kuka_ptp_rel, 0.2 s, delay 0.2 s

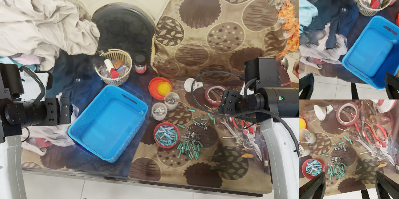R joints -1 80 89 -77 3 17, 296 -246 260, 37 -6 -93, -31 -95 -7, 70. L joints 13 77 99 -84 6 11, 273 279 316, 48 1 -88, 2 -100 0, 98. Camera 27 3 858, 45 1 -89, 0 -100 -2

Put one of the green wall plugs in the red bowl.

R: PTP_REL {A1 1.83, A2 3.91, A3 -1.10, A4 2.20, A5 0.84, A6 9.87}
R: GRIP(48.9)
